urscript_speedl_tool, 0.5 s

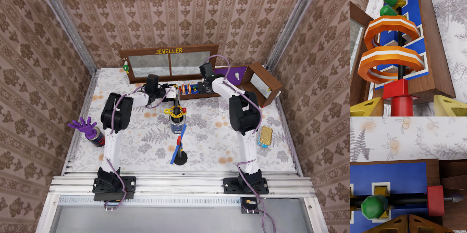R 138 882 694, -3 87 50, 100 0 7, 0. L -25 890 684, 80 46 38, 5 58 -81, 40. Camera 947, -3 86 50, 100 4 0

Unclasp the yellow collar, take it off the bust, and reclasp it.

speedl(in_tool([0.002, -0.003, -0.032, 0.01, 0.00, 0.00]), a=5) # right
rq_move(255) # right
speedl(in_tool([0.001, 0.000, 0.001, 0.00, -0.01, 0.00]), a=5) # left
rq_move(144) # left
